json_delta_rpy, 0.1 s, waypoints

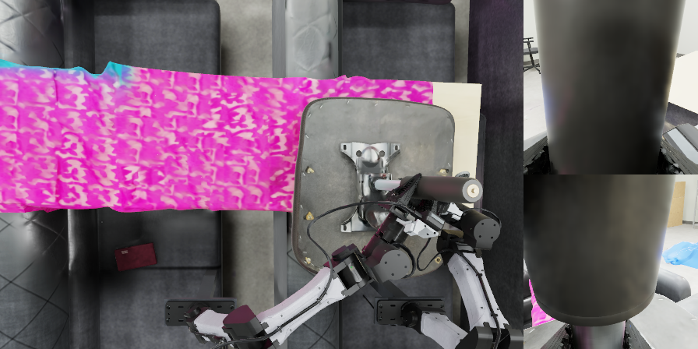R 387 -182 255, 43 90 4, 90 -43 -10, 27. L 396 -197 352, 83 -56 1, -55 -83 -10, 49. Camera 450 178 1211, -4 -4 -100, 1 -100 4

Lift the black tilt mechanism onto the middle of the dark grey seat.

{"right": {"position": {"x": 6.3, "y": -13.4, "z": -32.9}, "rotation": {"roll": -2.3, "pitch": 0.0, "yaw": -1.8}, "grip": 0.00}, "left": {"position": {"x": 7.1, "y": -8.5, "z": -33.0}, "rotation": {"roll": 0.7, "pitch": 3.6, "yaw": 0.5}, "grip": 0.06}}
